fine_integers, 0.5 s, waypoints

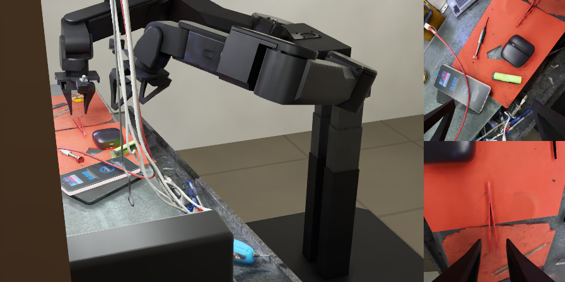R 682 -94 58, 6 2 -100, 100 0 6, 32. L 594 125 148, 42 -20 -89, -73 -65 -20, 99. Base. Camera 853 1437 649, -29 -86 -41, -95 32 0
68194,-9429,5826,22028,21995,851,3182,59417,12477,14761,27553,-13058,7462,9876,0,0,0

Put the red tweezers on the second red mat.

68421,-8506,5523,21687,22276,703,3170,58703,12928,15231,27642,-12888,7605,9966,0,0,-4
